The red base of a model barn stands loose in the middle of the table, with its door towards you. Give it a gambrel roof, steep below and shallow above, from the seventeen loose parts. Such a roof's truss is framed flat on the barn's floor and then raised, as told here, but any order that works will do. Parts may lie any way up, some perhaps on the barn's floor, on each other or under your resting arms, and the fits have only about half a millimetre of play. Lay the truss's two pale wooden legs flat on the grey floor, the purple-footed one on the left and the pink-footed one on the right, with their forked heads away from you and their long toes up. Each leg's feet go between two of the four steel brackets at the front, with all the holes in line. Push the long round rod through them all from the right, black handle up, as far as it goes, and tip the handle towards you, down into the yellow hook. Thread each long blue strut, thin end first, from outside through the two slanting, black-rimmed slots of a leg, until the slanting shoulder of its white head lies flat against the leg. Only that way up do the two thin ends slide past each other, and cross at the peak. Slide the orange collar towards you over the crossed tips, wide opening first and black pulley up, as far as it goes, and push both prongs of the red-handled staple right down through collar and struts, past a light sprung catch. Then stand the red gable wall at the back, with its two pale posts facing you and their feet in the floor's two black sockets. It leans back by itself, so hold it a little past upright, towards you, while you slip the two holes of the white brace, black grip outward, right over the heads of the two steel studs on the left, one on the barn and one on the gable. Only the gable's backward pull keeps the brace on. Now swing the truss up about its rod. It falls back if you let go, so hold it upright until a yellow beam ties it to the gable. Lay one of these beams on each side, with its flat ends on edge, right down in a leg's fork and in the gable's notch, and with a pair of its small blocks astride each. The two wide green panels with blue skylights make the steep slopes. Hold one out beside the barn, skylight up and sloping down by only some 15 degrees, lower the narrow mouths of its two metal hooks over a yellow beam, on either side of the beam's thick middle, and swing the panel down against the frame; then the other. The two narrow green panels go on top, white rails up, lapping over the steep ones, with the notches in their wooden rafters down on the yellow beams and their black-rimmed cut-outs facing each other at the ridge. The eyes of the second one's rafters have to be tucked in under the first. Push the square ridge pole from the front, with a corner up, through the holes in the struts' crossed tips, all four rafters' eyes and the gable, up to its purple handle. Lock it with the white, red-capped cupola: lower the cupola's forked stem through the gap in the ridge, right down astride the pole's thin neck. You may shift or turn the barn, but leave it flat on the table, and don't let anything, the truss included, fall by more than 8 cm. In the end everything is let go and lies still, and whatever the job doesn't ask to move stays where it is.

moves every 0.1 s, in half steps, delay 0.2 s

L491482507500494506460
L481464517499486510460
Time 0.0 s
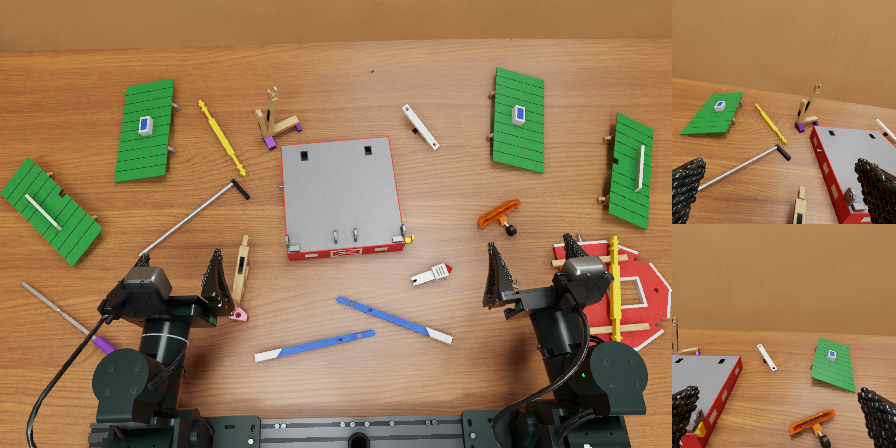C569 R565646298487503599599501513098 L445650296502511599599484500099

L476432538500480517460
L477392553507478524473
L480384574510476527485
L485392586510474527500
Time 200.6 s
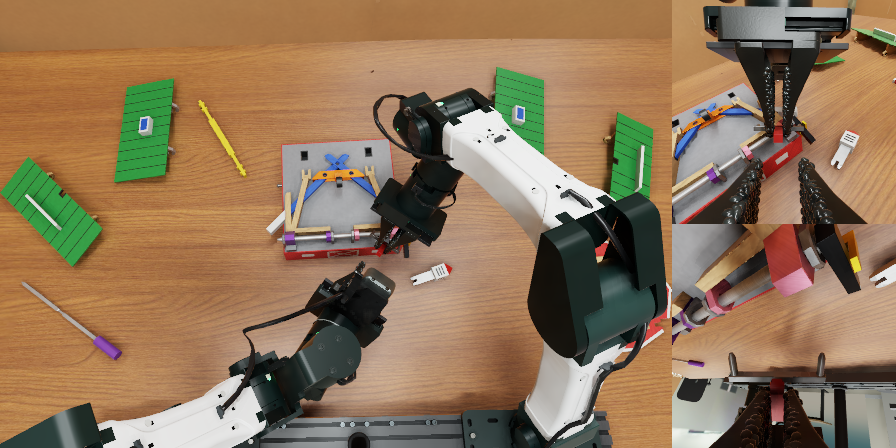C569 R517668302459582460583515447008 L512663293547533582583515446023

L487508493
L489506494
L494504498
hold
hold
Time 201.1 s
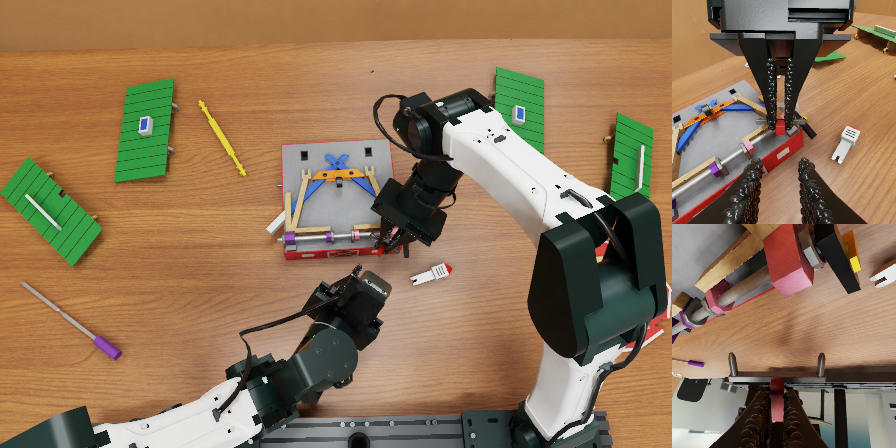C569 R517668302459582460583515447008 L511664292547533582583515446023

hold
L505506510
L512510521499500502500
L518514527
L523510531
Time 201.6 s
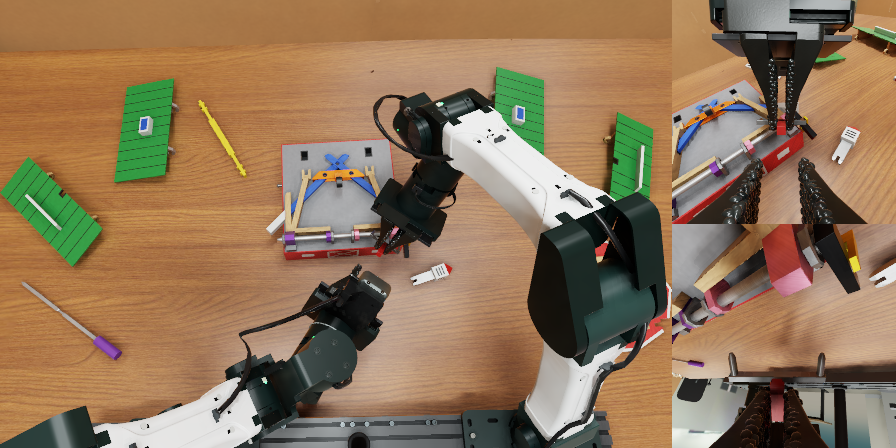C569 R517668302459582460583515447008 L511665293546533582583515447023

L527492526
L527490526
L525490526
L525492526
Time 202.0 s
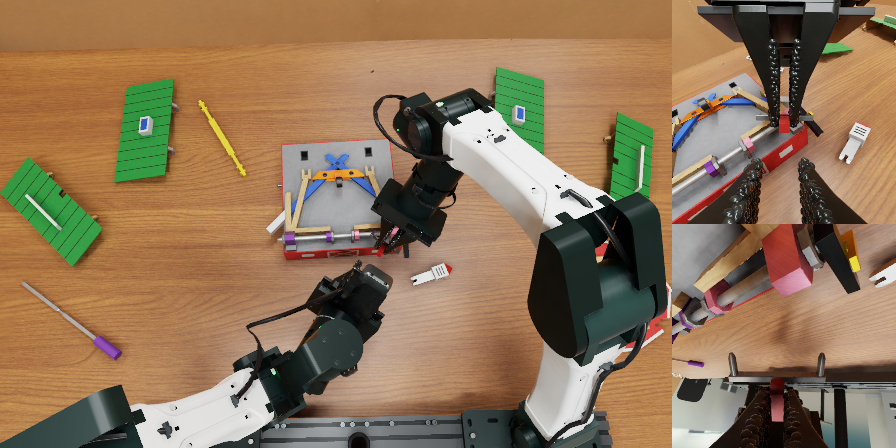C569 R517668302459582460583515447008 L511667295545535582584515448023

L525492526
L525492526505502498500
L524492528
L519492524
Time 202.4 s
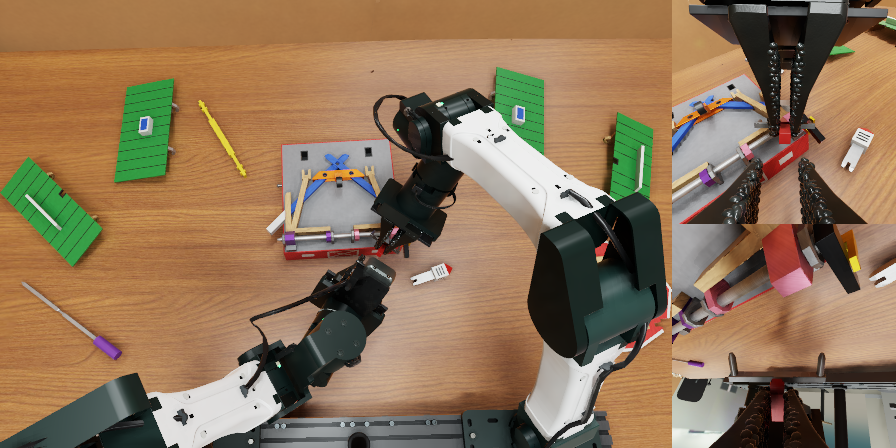C569 R517668302459582460583515447008 L513668298545535582584514448023

L517490519
L518488515
L516488514
L517488512
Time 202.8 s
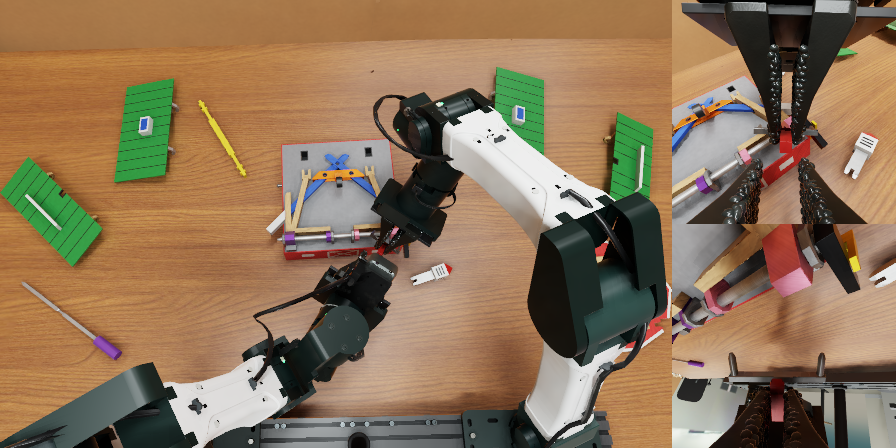C569 R517668302459582460583515447008 L513669299544535583585515449023

L516486514
L514490509
L507496505
L504500501
